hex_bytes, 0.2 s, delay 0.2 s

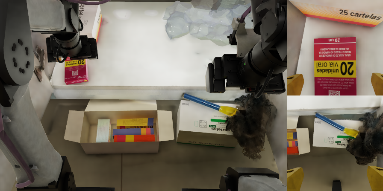R 190 396 299, 0 94 34, 100 1 -1, 77. L -213 511 503, -17 89 43, 98 10 19, 82. Camera 711, -1 82 57, 100 1 0

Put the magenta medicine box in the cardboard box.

8008008008008008002E68008047FA800800800205
